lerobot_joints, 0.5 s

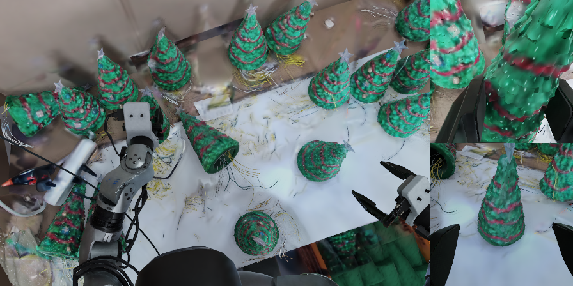R joints 38 -57 -40 13 54 -9 73, 152 -358 153, 75 46 -47, 51 -86 -2, 81. L joints -50 27 -23 -2 -57 47 37, 410 65 109, 85 -16 -50, -19 -98 0, 42. Camera 136 -31 855, 22 -5 -97, -21 -98 0
{"right_j1.pos": 38.2, "right_j2.pos": -56.9, "right_j3.pos": -39.7, "right_j4.pos": 12.6, "right_j5.pos": 53.6, "right_j6.pos": -8.6, "right_j7.pos": 73.0, "right_grip.pos": 99, "left_j1.pos": -50.4, "left_j2.pos": 26.6, "left_j3.pos": -23.0, "left_j4.pos": -1.8, "left_j5.pos": -56.6, "left_j6.pos": 47.5, "left_j7.pos": 37.1, "left_grip.pos": 51}

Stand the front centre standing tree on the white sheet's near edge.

{"right_j1.pos": 38.2, "right_j2.pos": -57.0, "right_j3.pos": -40.4, "right_j4.pos": 12.8, "right_j5.pos": 53.6, "right_j6.pos": -8.5, "right_j7.pos": 73.0, "right_grip.pos": 100, "left_j1.pos": -50.4, "left_j2.pos": 33.8, "left_j3.pos": -20.0, "left_j4.pos": -11.7, "left_j5.pos": -63.5, "left_j6.pos": 54.9, "left_j7.pos": 32.9, "left_grip.pos": 0}
